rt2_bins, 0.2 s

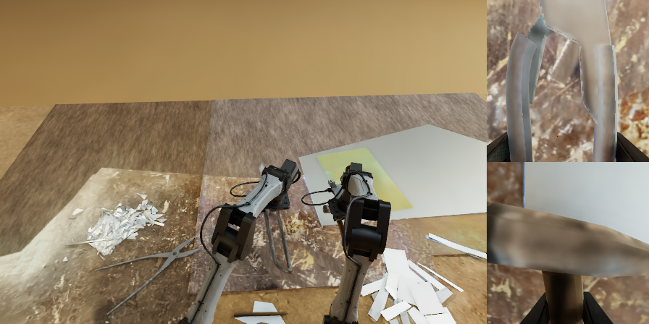R 411 -312 83, 18 4 -98, 14 -99 -2, 20. L 453 -67 102, 33 6 -94, 10 -99 -3, 59. Camera -300 72 1016, 74 -4 -67, -5 -100 0

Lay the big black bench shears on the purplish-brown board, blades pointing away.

0 128 128 128 128 128 128 255 131 124 111 126 127 125 207
